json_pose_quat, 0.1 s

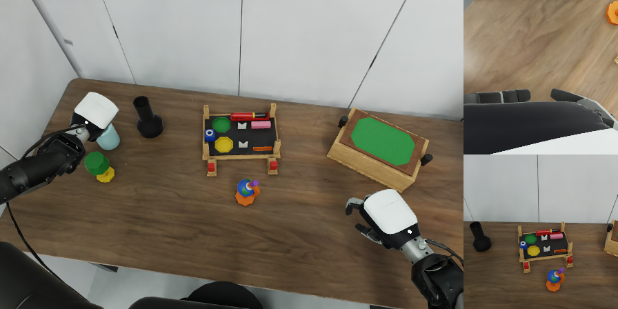R 307 -277 96, 3 36 -93, 74 62 26, 26, tips -55 130 169, -52 174 165, -39 119 98, -57 126 97, -77 128 95. L 489 420 93, 12 23 -97, 89 -46 0, 72, tips 62 105 172, 57 199 163, 41 124 102, 57 127 101, 77 129 98. Camera 37 -9 846, 48 6 -88, 13 -99 0
{"right": {"position": [0.307, -0.277, 0.096], "rotation": [0.063, -0.402, -0.897, -0.173], "gripper": 0.026, "thumb": [-0.055, 0.130, 0.169], "index": [-0.052, 0.174, 0.165], "middle": [-0.039, 0.119, 0.098], "ring": [-0.057, 0.126, 0.097], "little": [-0.077, 0.128, 0.095]}, "left": {"position": [0.489, 0.420, 0.093], "rotation": [0.069, -0.846, -0.516, -0.113], "gripper": 0.072, "thumb": [0.062, 0.105, 0.172], "index": [0.057, 0.199, 0.163], "middle": [0.041, 0.124, 0.102], "ring": [0.057, 0.127, 0.101], "little": [0.077, 0.129, 0.098]}}

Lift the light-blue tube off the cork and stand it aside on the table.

{"right": {"gripper": 0.031, "thumb": [-0.055, 0.131, 0.169], "index": [-0.052, 0.173, 0.165]}, "left": {"position": [0.488, 0.420, 0.090], "rotation": [0.066, -0.846, -0.517, -0.112], "gripper": 0.081, "index": [0.056, 0.199, 0.163]}}
